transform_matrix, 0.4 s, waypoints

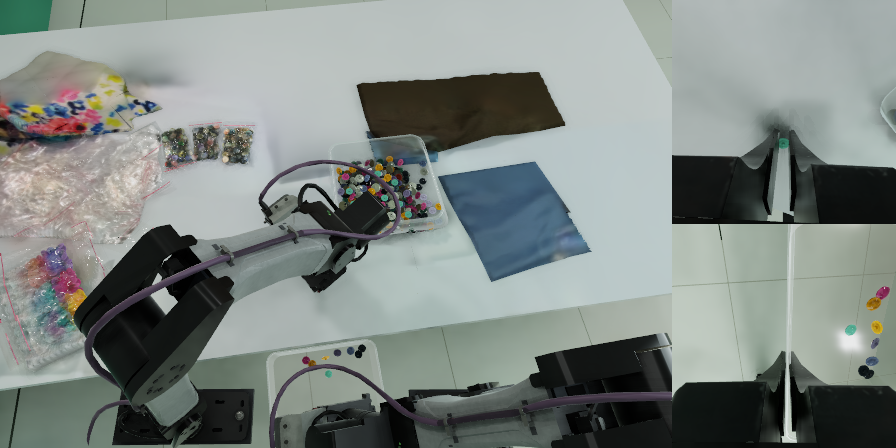R -2 -16 252, 12 47 -87, 98 10 18, 2. L 231 23 302, 29 21 -93, 66 -75 4, 9. Camera -22 6 1080, 41 -1 -91, 0 -100 2
right matrix: -0.174 0.978 0.116 -0.002 0.876 0.100 0.472 -0.016 0.450 0.183 -0.874 0.252; gripper: 0.002
left matrix: 0.692 0.659 0.294 0.231 0.627 -0.751 0.208 0.023 0.358 0.040 -0.933 0.302; gripper: 0.009

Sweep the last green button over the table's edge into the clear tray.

right matrix: -0.172 0.975 0.142 0.001 0.878 0.086 0.471 -0.016 0.446 0.206 -0.871 0.253; gripper: 0.000
left matrix: 0.814 0.511 0.276 0.172 0.472 -0.859 0.197 -0.008 0.338 -0.030 -0.941 0.301; gripper: 0.010
